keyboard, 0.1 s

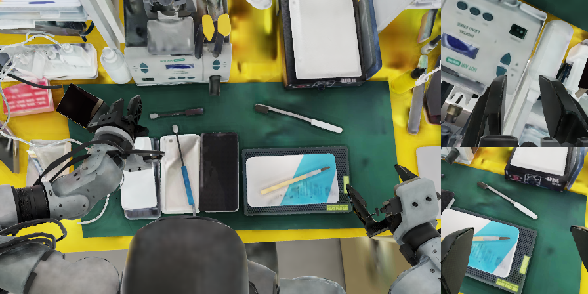R 273 671 30, -30 59 75, 94 4 35, 82. L -140 733 171, 11 59 80, -92 36 -14, 28. Camera 854, 3 99 12, 100 -3 0

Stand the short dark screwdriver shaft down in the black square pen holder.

L> d5 f6 w1 k2 q3 l2
